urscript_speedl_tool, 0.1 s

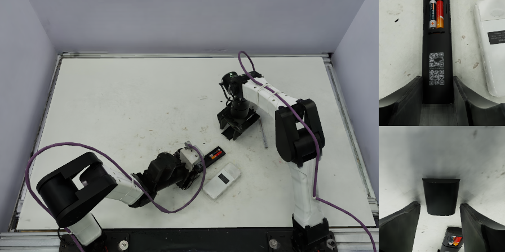R 144 932 540, 5 100 4, 69 0 -73, 51. L 11 928 388, 70 46 54, 61 0 -79, 40. Camera 947, 0 86 51, 100 0 0

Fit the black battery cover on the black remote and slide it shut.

speedl(in_tool([0.005, -0.005, -0.006, 0.00, 0.00, 0.00]), a=5) # right
rq_move(108) # right
speedl(in_tool([0.000, 0.000, 0.000, 0.00, 0.00, 0.00]), a=5) # left
rq_move(199) # left
